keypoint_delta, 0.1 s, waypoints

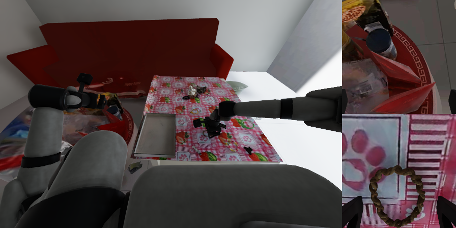R 232 531 357, 1 100 -1, 0 1 100, 66. L -384 323 412, -11 65 75, 98 19 -2, 89. Base. Camera 544, 0 72 70, 100 0 0

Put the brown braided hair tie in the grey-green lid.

R500500501499500494497500503 L501500500494500501503501500 B500500499
